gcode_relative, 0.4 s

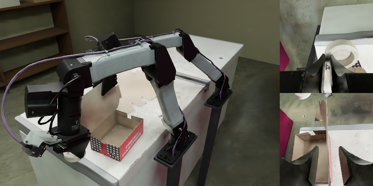R 302 338 203, -18 94 -29, 97 12 -21, 39. L 138 583 168, 0 24 -97, 100 -3 -1, 9. Camera -284 844 651, 52 -68 -52, -80 -60 0

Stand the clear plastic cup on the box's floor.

T1 G91 G1 X3.7 Y-1.2 Z48.1 A8.0 B-4.9 C1.7 S50.4
T2 G91 G1 X0.7 Y-3.6 Z1.4 A0.4 B-0.3 C0.1 S3.4
